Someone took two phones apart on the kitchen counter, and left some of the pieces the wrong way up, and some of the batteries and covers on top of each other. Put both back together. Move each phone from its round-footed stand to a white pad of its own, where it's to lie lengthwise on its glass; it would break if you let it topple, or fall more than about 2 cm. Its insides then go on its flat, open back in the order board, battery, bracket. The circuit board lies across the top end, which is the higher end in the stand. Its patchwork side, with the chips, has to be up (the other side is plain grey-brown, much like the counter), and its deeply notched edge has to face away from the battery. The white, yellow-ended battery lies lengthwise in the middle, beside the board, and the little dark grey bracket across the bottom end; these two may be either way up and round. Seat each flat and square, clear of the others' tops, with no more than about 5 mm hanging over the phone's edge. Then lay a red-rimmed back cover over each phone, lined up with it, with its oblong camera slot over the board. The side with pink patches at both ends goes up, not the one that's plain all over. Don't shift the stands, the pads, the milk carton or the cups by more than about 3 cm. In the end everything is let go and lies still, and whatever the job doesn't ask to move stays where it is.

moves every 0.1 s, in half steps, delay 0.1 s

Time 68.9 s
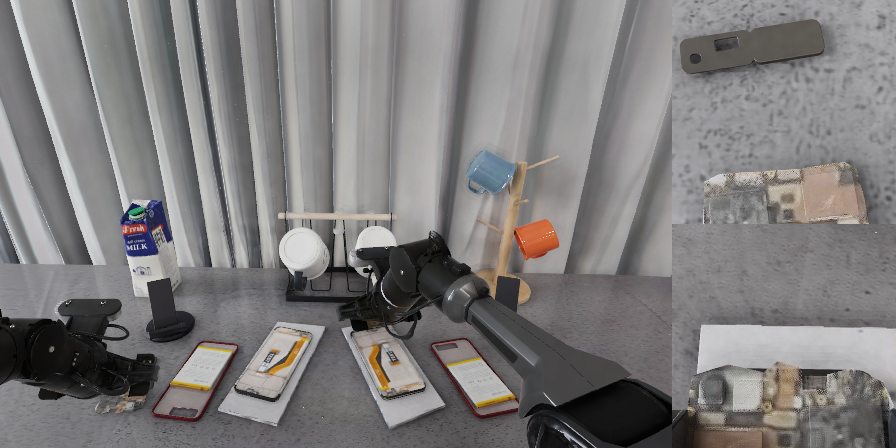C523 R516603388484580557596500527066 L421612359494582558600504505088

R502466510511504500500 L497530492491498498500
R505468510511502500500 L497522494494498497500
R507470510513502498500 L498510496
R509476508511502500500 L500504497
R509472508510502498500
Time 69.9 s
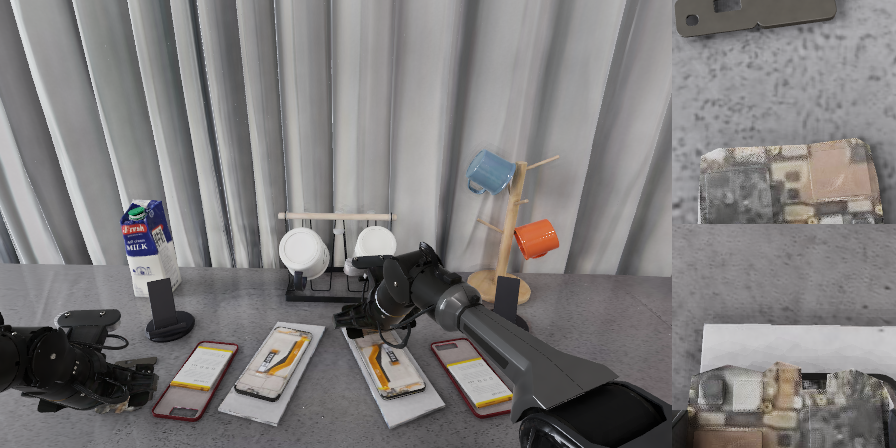C523 R515607389484580558596500527066 L421616358495584554600502507088

R509462505508502500500
R504466504508502500500
R504478504
R503490503
hold
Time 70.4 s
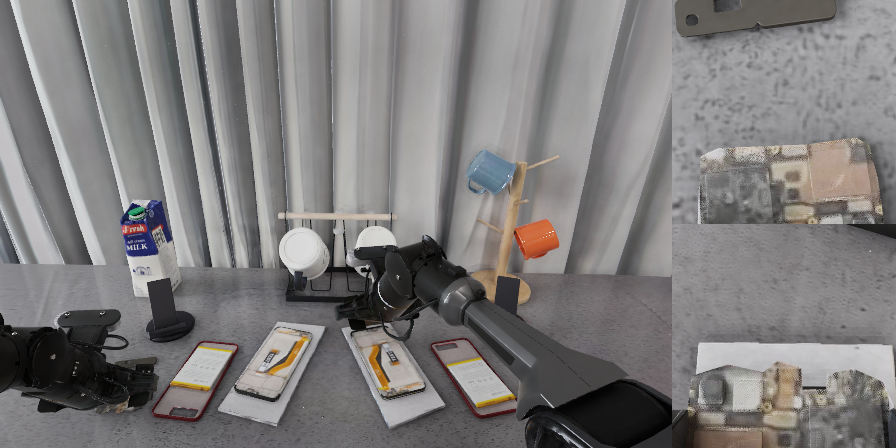C523 R516602390485578561597498526066 L421616358495584554600502507088

hold
hold
R500510500 L503508500500496500495
R500520500 L508516500500490500495
R500534500 L506524500500490500500
R501542499 L506530500
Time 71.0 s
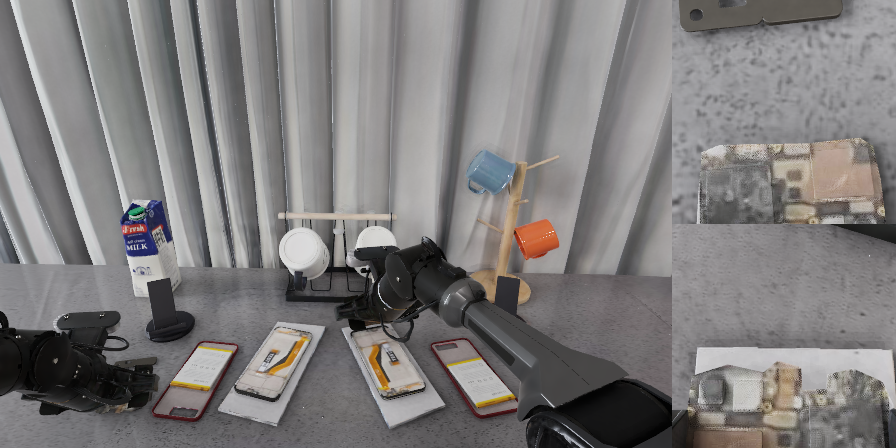C523 R516603390485577562597498526066 L421617358493584554599502510084

R501544499 L503530500
R501540499 L504526501
R501530499 L504518501
R501522499 L504516498
R501514499 L504516496
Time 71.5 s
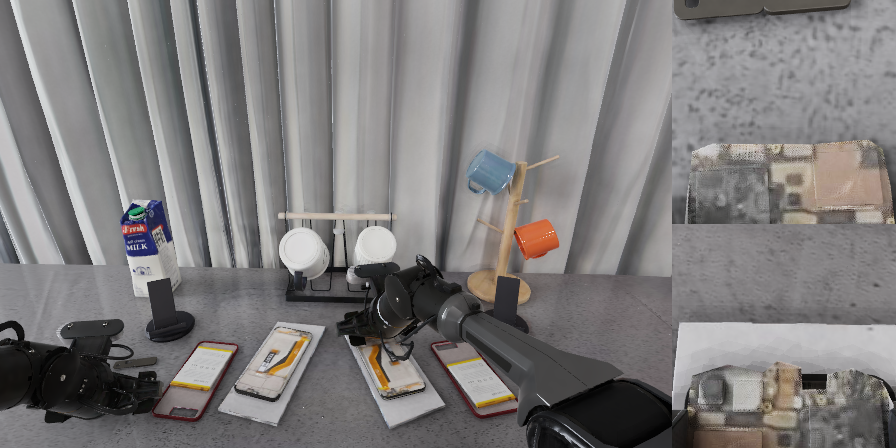C523 R516610390485577562597498526066 L421620358492583556599502512084

R501510499 L504514496
R501506499 L505514494
R501506499 L505516494
R501506499 L503514494494500500477
R501506499 L503514494496500499477
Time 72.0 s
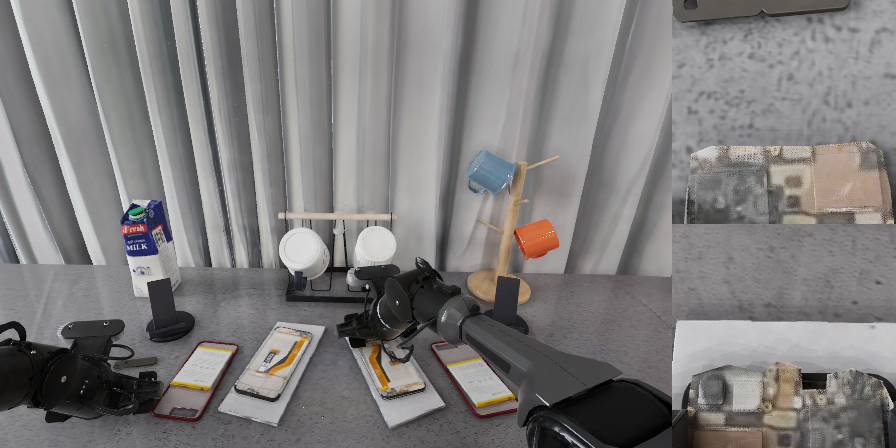C523 R516611390485577562597498526066 L421620359492582556599503511079

R501506499 L503512494496500499489
R501506499 L503512494496498499495
R501506499 L503512494496500499495
R501504499 L503510494496498499495
L503490494496500499505
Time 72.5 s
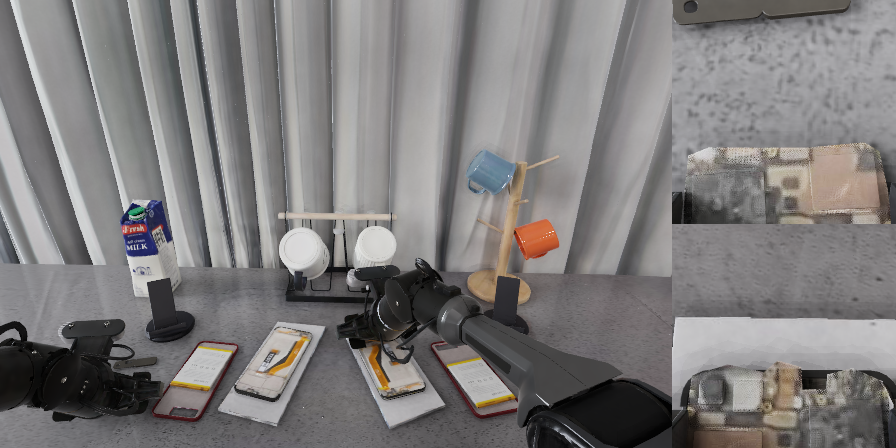C523 R516611390485577562597498526066 L421620359491582556599503511067

L503474494
L503472494
L500462497
L499452499
L497446500
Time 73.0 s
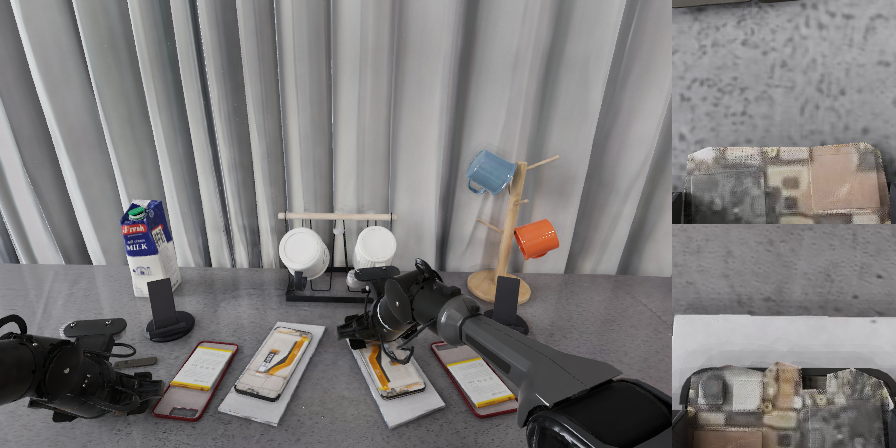C523 R516611389485577562597498526066 L422620357492585552599502512067

L496442504507500501500
L496438510511502502500
L496442513511502502500
L496442513511502502500
L498440511511502502500
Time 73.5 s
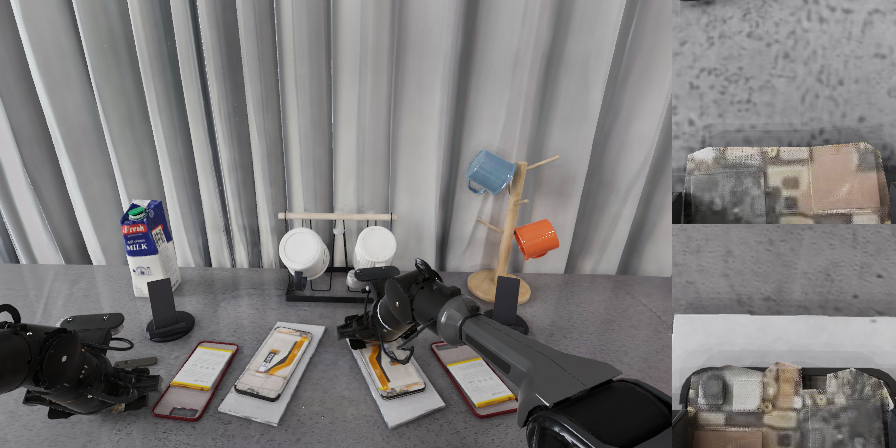C523 R516612389485577562597498526066 L422618356492587549599502513067

L498438511511502502500
L498444511511502502500
L495450512511502502500
L496454510511502502500
L495454512511502502500
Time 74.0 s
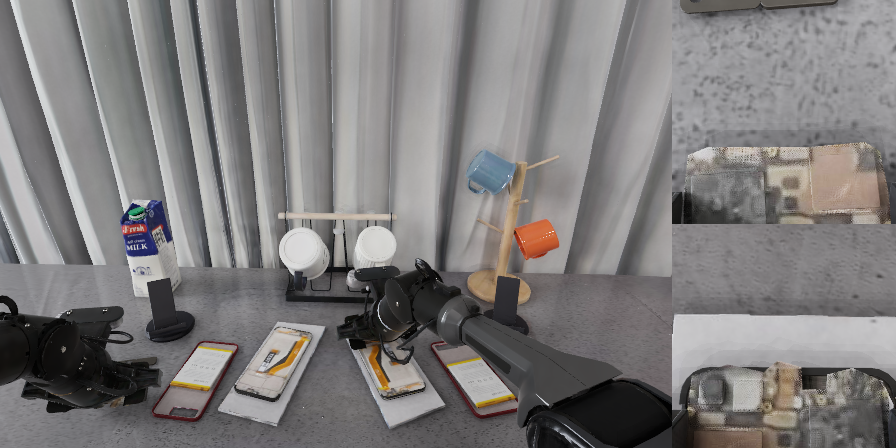C523 R516612389485577562597498526066 L422615356492587549599502513067

L495454512511502502500
L495454512511502502500
L496464510510502501500
L496480504507502501500
L496492502
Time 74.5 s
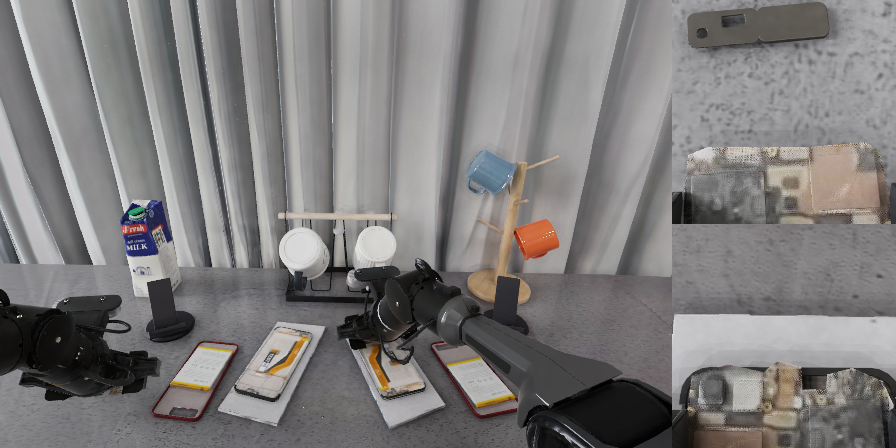C523 R516612389485577562597498526066 L422610357492584553599502511067

L496496502
hold
hold
hold
hold
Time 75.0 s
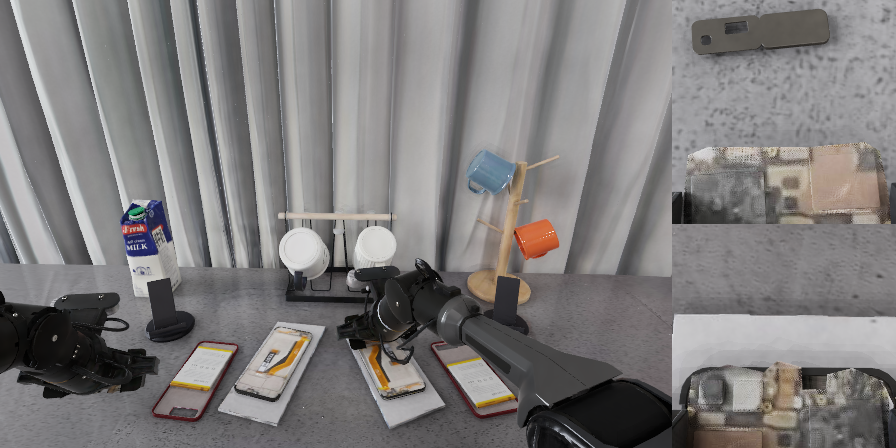C523 R516612389485577562597498526066 L422610358492584554599503511067

hold
hold
hold
hold
R500500500500502500517 L529500507499506499500
R500500500500502500517 L553496516500512500500
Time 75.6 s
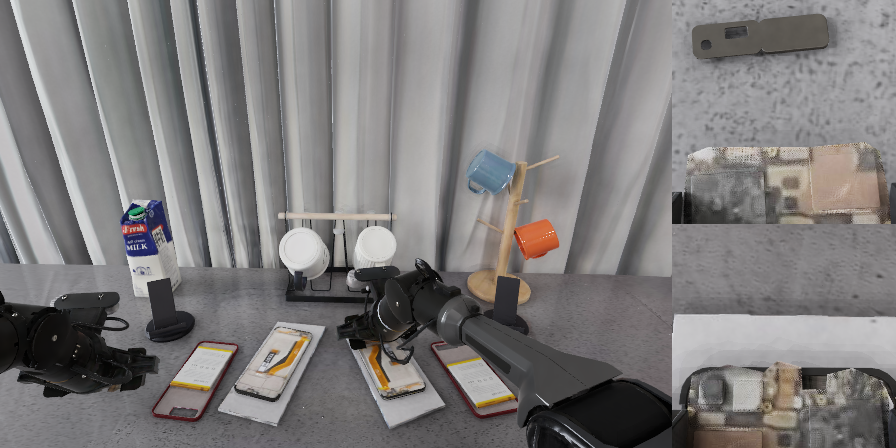C523 R516612389485577562597498526069 L422609358492584554599502511067

R500500500500502500509 L577494522500518500500
L589496524497522500500
L586500522496522502500
R499488499 L587502517496522502500
R499476499 L590502512497522500500
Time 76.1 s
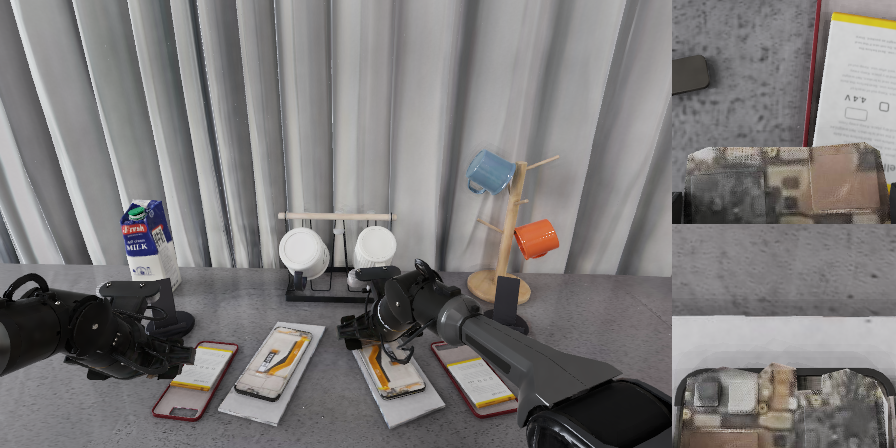C523 R516611390486577562597498525082 L436607362499583556600502498067

R499466499 L591500510497522500500
R504458496 L594498507497522500500
R511456491 L595498506497522500500
R515452489 L593498502497522500500
R539458484496498499500 L593504499497522500500
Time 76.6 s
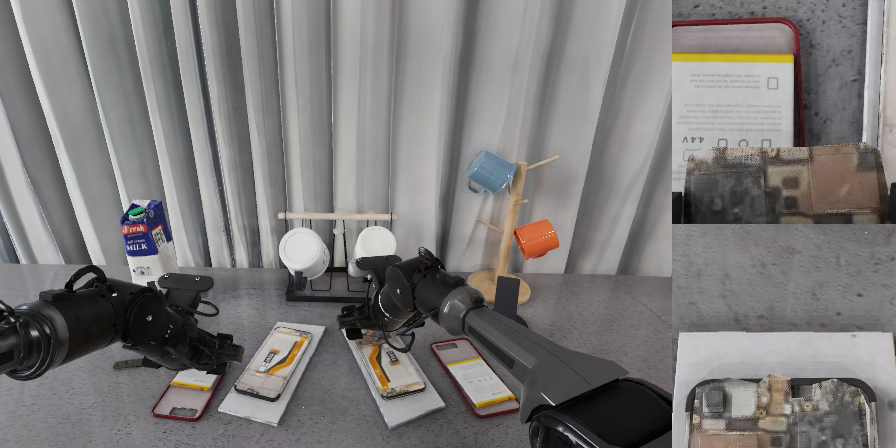C523 R517605389486577562597497524082 L455606364508583556599502483067

R558464478494496500500 L593510496499520501500
R556478478494498500500 L572510495499516501500
R560496471493498499500 L552516496499510501500
R564506463493498499500 L537518498499508501500
R569510457494498500500 L534520501
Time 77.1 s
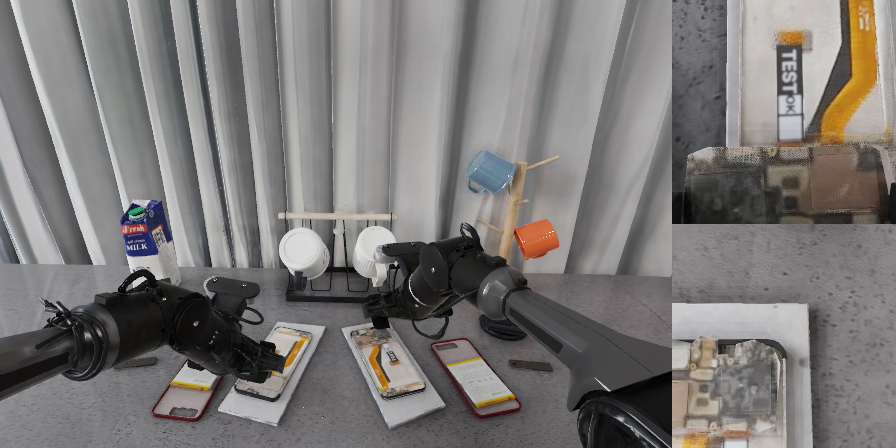C523 R528599385487579560597497525082 L469609363514584553596502471067

R570510456 L524516503
R567512453497500500500 L519512503
R564516451 L510510504
R560522449496500502500 L507508501
R552526452496502502500 L506508500
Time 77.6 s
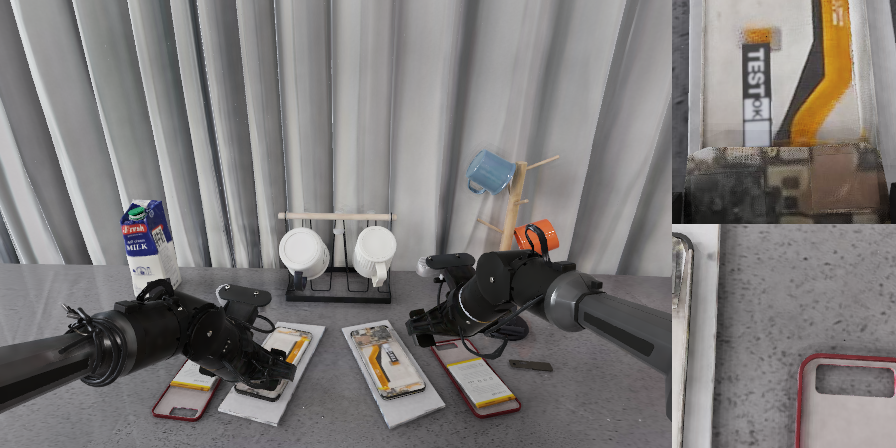C523 R543600375488580559597497525082 L472612363515583553595502470067

R544528458 L507506498
R530528468 L507504498
R523532475 L507504498
R516534479 L506502497
R512534484494502503500 L504502498
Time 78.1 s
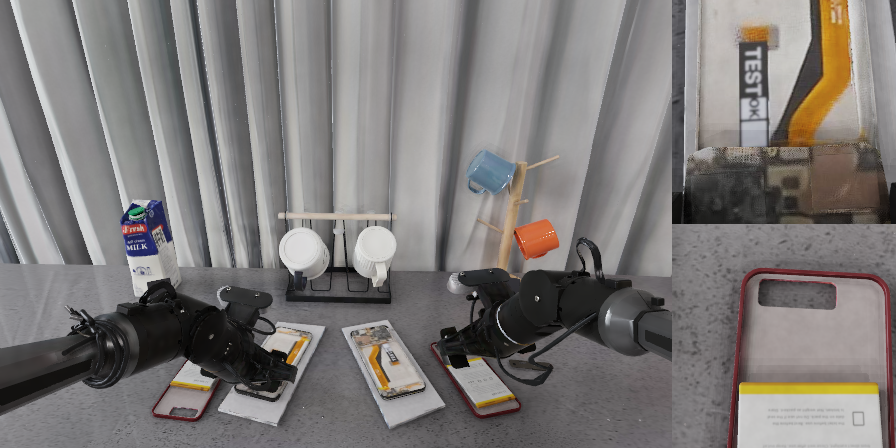C523 R552602367488580559597496524082 L473613363515583553595502470067

R509532487494502503500
R508532488494502503500
R507530490494502503500
R505532494494500503500
R504536496494500503500
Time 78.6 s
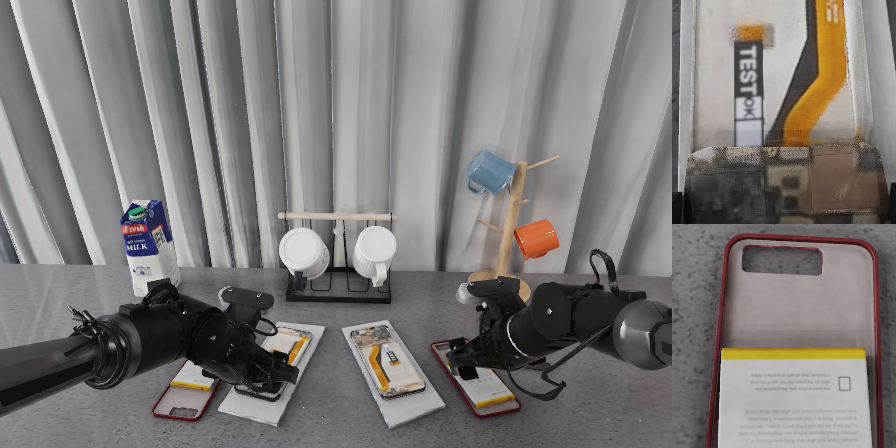C523 R554604364489580559597496523082 L473613363515584553595502470067

R501536496494500503500
R500532497494502503500
R499528499494502503500
R499524499494502503500
R497524497494502503500
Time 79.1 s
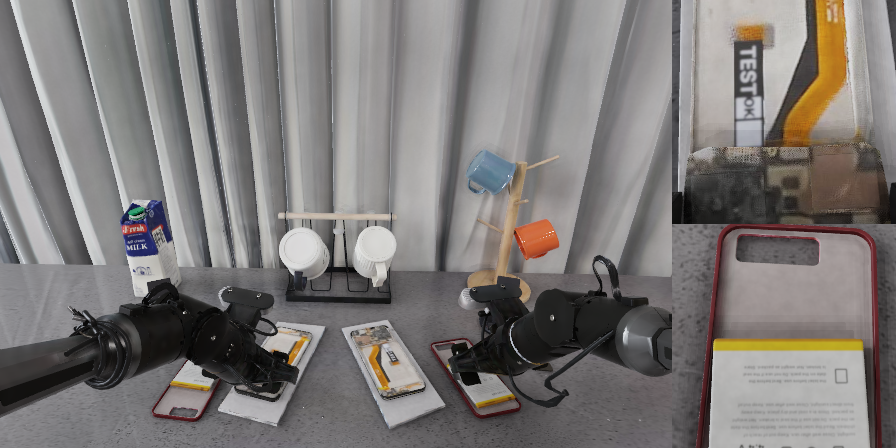C523 R555605364489579560597496523082 L473613363515584553595502470067

R497524497493502505500
R496524499492500503500
R499522499493500502500
R499518499
R499510499
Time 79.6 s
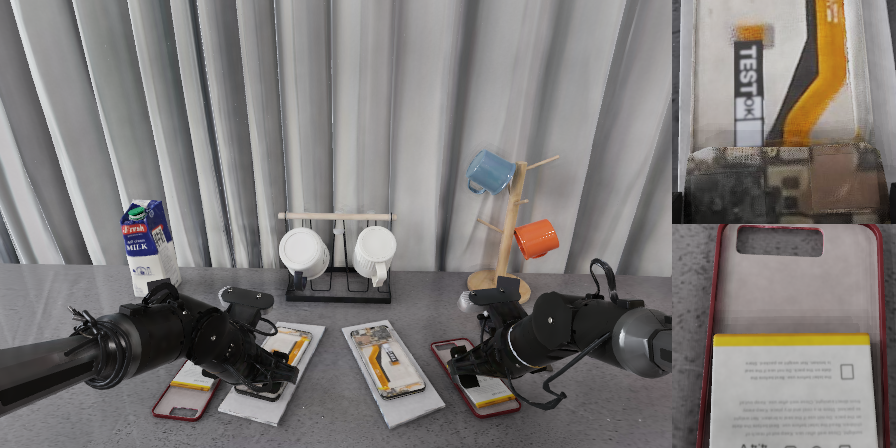C523 R555607364488580559597497523082 L473613363515584553595502470067

R499506499
hold
hold
hold
hold
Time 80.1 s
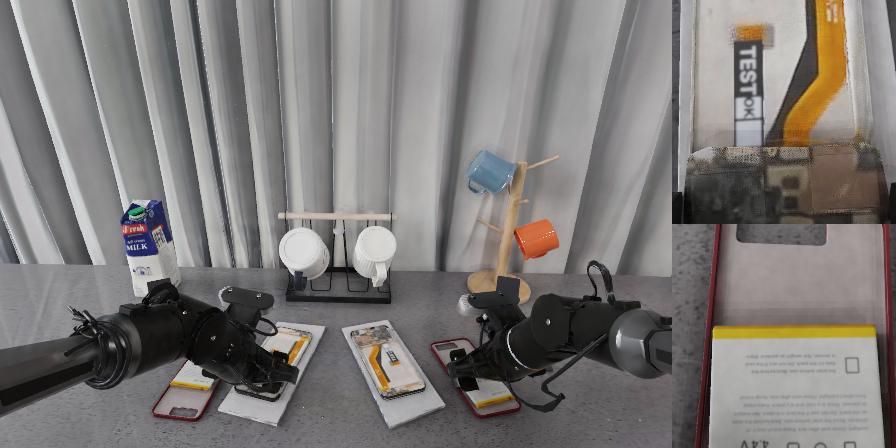C523 R555608364488581557597498523082 L473613363515584553595502470067

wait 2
R504508498500496500491 L500508500
R510516495500492500491 L500516500
R510524495500494500495 L500524500
R504528496 L500528500
R501526499 L499522501
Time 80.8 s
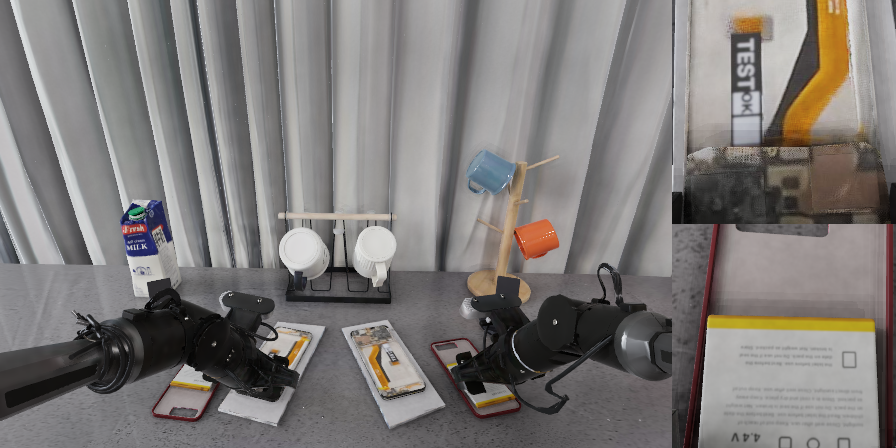C523 R555610363486581557596498526073 L473615363515584553595502470067

R501524499 L499516501
R500518500 L500508500
R500516500
R501510499
R501508499
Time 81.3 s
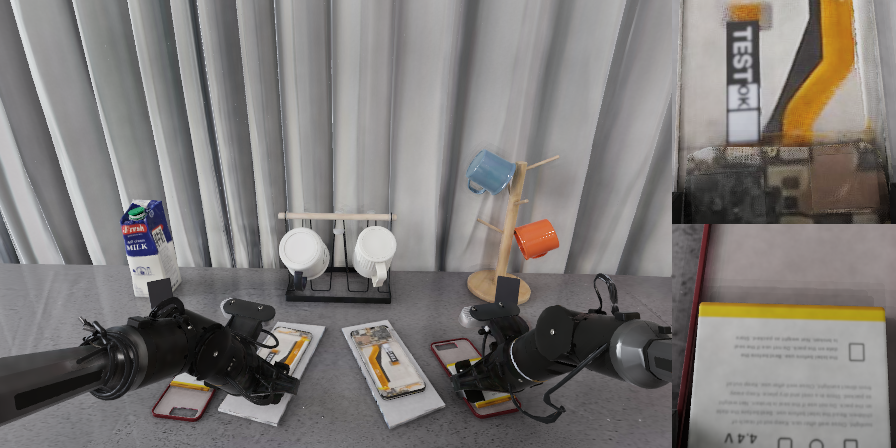C523 R556613364486581557596498527073 L473618363515583553595502470067

R500508497
R500508497
R500508497
R500508497
R501508496
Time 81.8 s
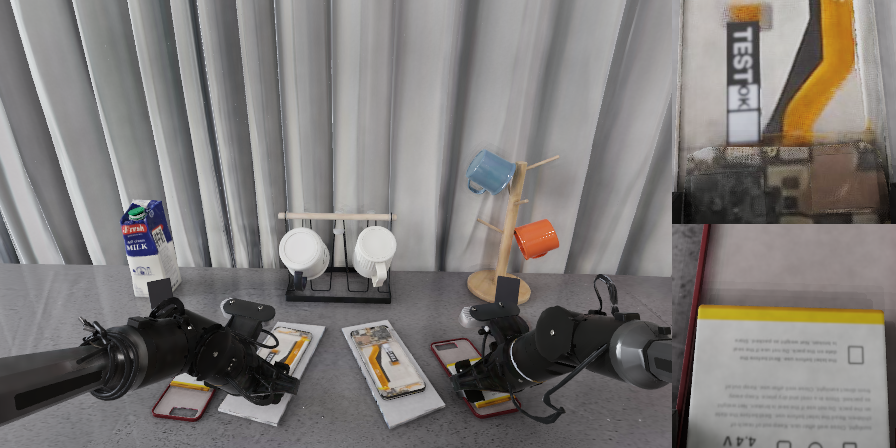C523 R556613364486581557596498527073 L473618363515583553595502470067

R501508496
R501506496499500499486
R500506494497500500486
R500506494497500500493
R500506494
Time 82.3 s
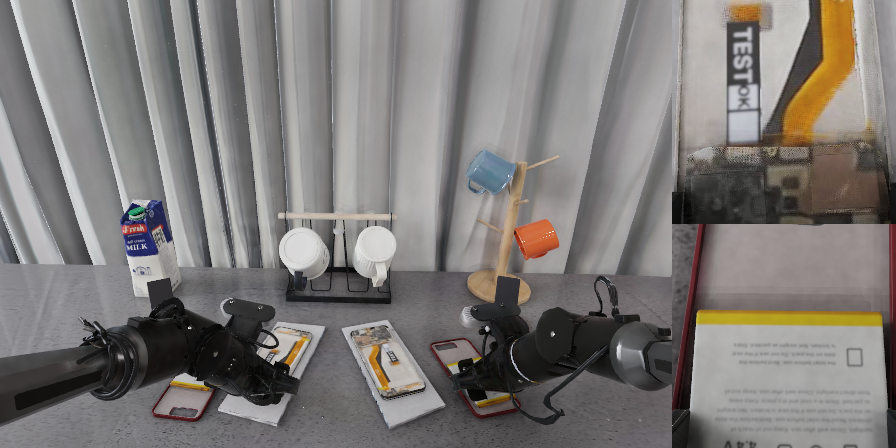C523 R556613364486580558597498526064 L473618363515583553595502470067

R500506494
R500506494
R498486496497500500506
R498468496
R497466497
R497456500
R499448507
R498442511508498500500
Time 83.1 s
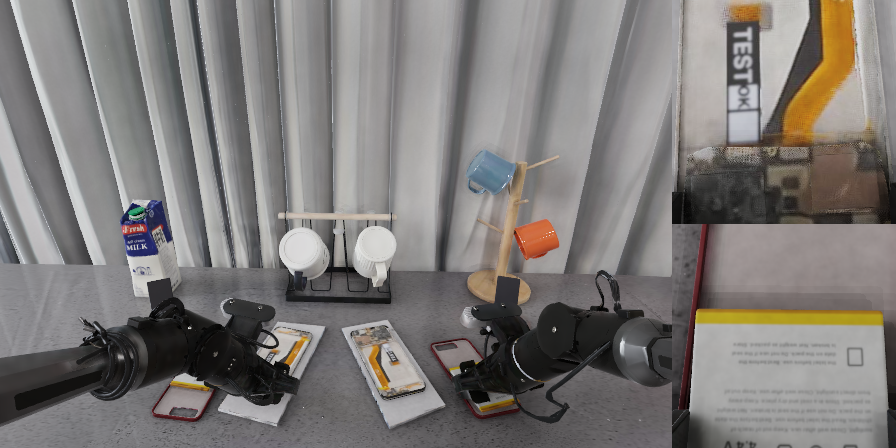C523 R556613361486583554597499526064 L473618363515583553595502470067

R498438517511498500500
R499440518513500501500
R501446517511500500500
R501448517511500500500
R501446517511502500500
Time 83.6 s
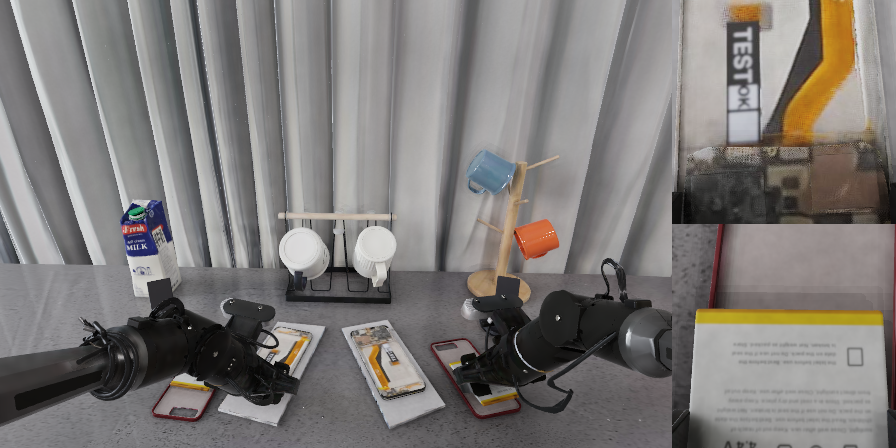C523 R555609361486584553596500527064 L473618363515583553595502470067

R501444517513502501500
R501448517513500501500
R499452518513500501500
R501458517511500500500
R502458518511500500500
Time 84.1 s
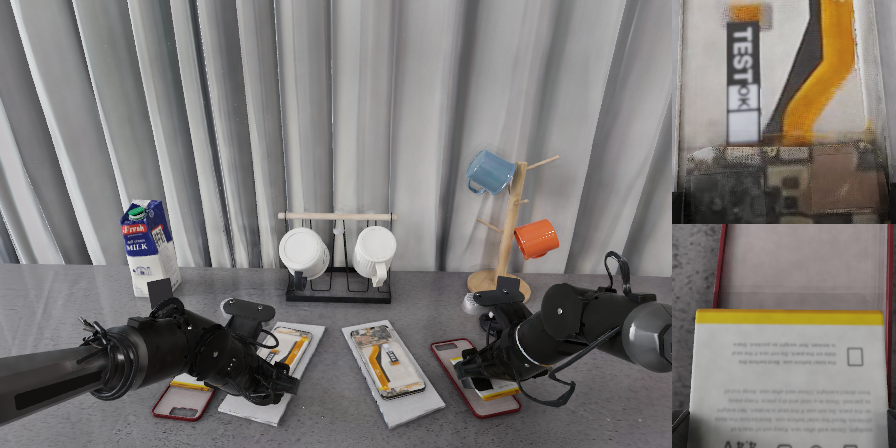C523 R555607361486584553596500526064 L473618363515583553595502470067

R501460517511500500500
R502460518513500501500
R501468514511500500500
R502478510508500500500
R502488507
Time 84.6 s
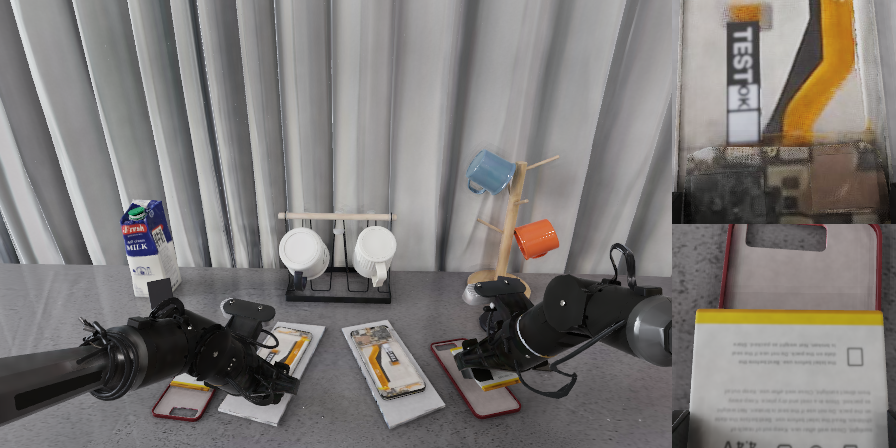C523 R555603362486582555596499526064 L473618363515583553595502470067

R502494507
R500496506
R502498504
hold
hold
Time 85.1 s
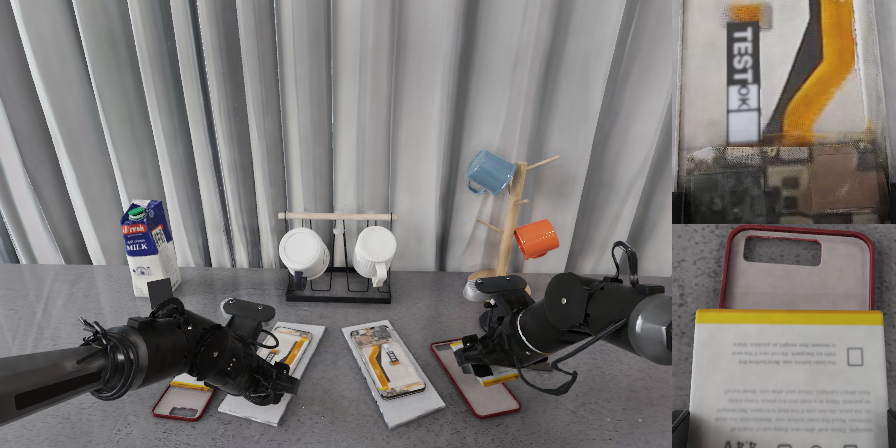C523 R556602363486581557596498526064 L473618363515583553595502470067

hold
hold
R475498510497500500500 L500500500500500500516
R451496521 L500500500500500500516
R428496526 L499500501500500500510
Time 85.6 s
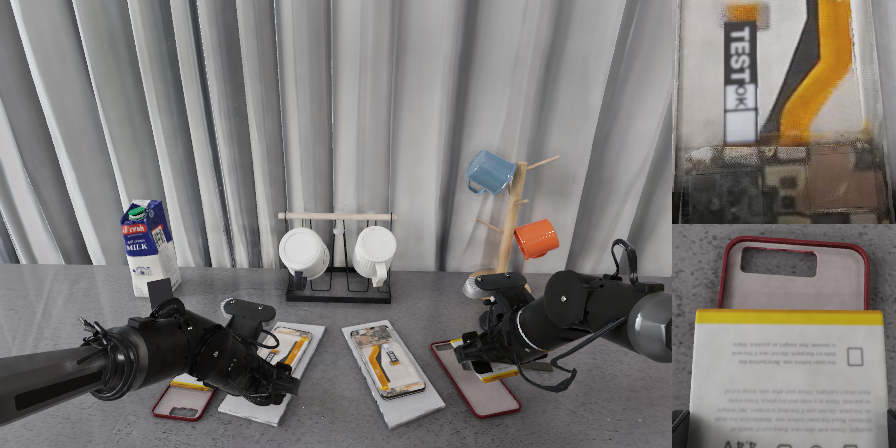C523 R555600365486580558596498526064 L473618363515584553595502470077

R415504522492498500500 L500496506
R421506518490500502500 L500490508
R421506515492500500500 L500478508
R420504513494502500500 L502464507
R421502512496504499500 L502456507
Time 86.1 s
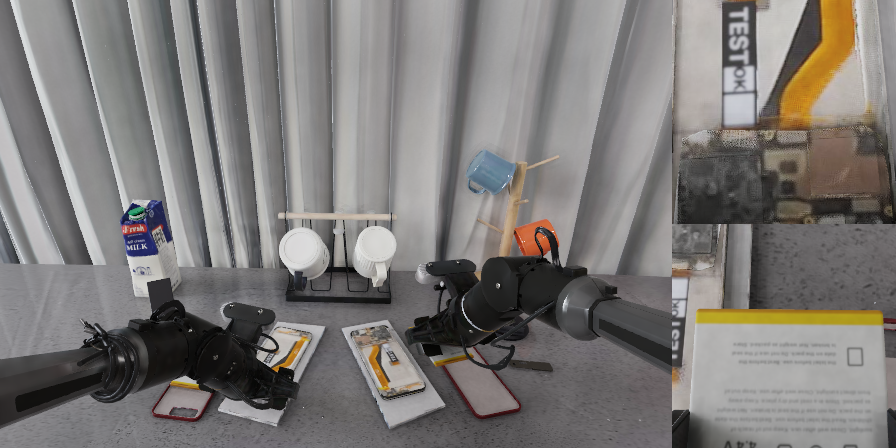C523 R539599371485581557596499527064 L473619362514584552595503470082

R421508509496504499500 L492442512
R420516508497504497500 L481428515
R439526504 L457434526504498498500
R460532502 L438450535
R482524499 L442466534
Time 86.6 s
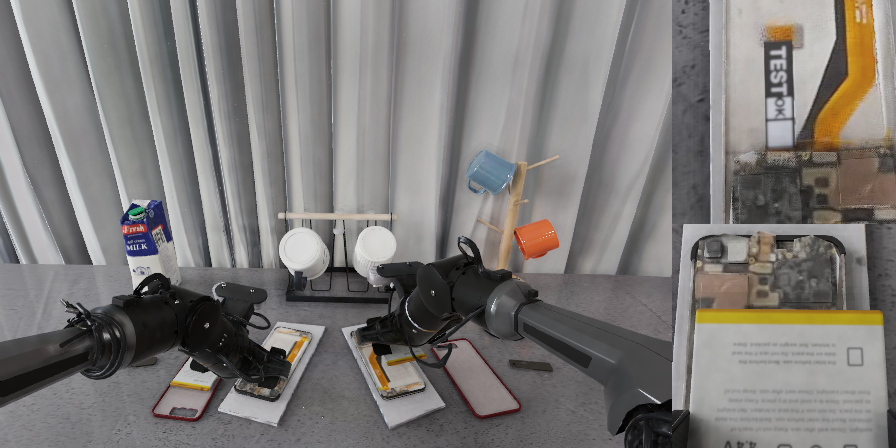C523 R523603373486582556597499526064 L469612365513585551596503471082

R490514502 L439480534504498498500
R493506502 L441490532
R496504499 L443498532504498498500
R497506497 L453500528
R498504496 L464500524
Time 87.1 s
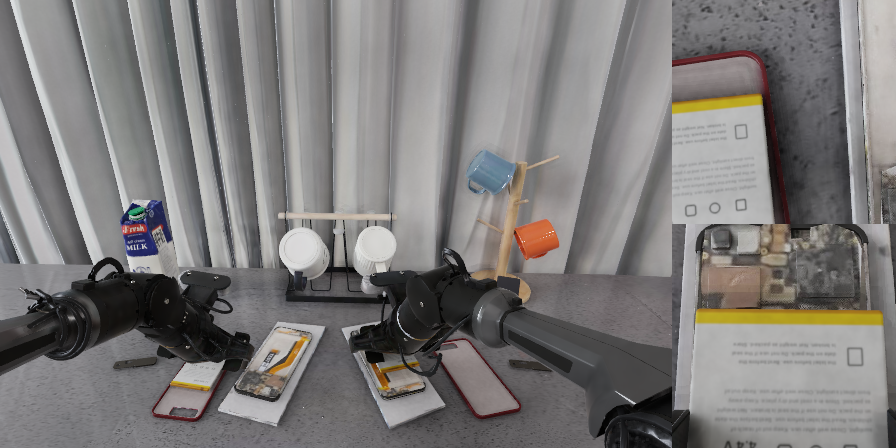C523 R521606374487582556597499525064 L455611370512585551596502473082

R498502496 L473498521507500498500
R498502496 L478498521507498498500
R498500496 L482498519507498498500
R497500494 L485498516
R498500496 L486498515
